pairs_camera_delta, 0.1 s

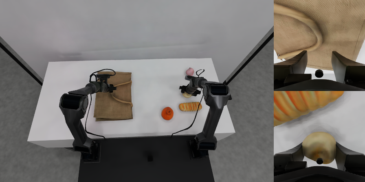R 368 15 1184, 4 30 95, -96 -26 13, 57. L -196 -18 1117, 10 4 99, -99 -6 10, 43. Camera 1092, -1 -47 -88

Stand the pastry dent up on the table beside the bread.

R: position x=+2 y=+9 z=+9 rotation rx=+0.2 ry=+0.0 rz=+0.7 grip=-34 | L: position x=+9 y=+2 z=+29 rotation rx=+0.1 ry=+0.3 rz=+0.4 grip=-3
